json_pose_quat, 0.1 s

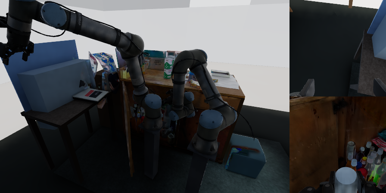R 258 275 574, 6 89 -46, 100 -7 -1, 35. L -538 649 1045, -23 46 -86, 92 40 -3, 88. Camera -753 -248 1201, 74 50 -45, 56 -83 0
{"right": {"position": [0.258, 0.275, 0.574], "rotation": [0.359, -0.627, -0.579, -0.378], "gripper": 0.035}, "left": {"position": [-0.538, 0.649, 1.045], "rotation": [0.231, -0.530, -0.805, -0.135], "gripper": 0.088}}

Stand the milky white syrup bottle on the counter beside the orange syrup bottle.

{"right": {"position": [0.257, 0.290, 0.646], "rotation": [0.360, -0.626, -0.572, -0.389], "gripper": 0.000}, "left": {"rotation": [0.230, -0.530, -0.805, -0.135]}}
